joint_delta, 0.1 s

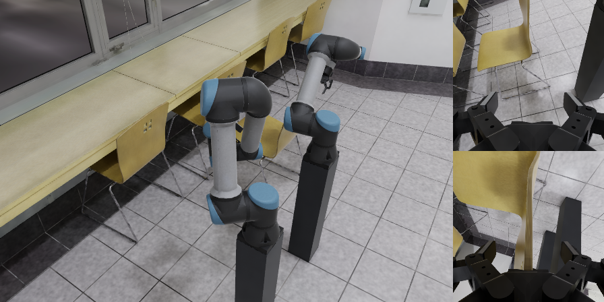R joints -260 -36 59 -71 -79 -9, 286 -873 26, 8 69 -72, -96 -15 -25, 85. L joints -227 -75 142 -197 -118 49, 338 -36 122, 4 -73 -69, -95 18 -24, 85. Camera -466 1230 1249, 44 -65 -62, -83 -56 0

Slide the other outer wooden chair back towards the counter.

R501492517489501502501 L500500500500500500501
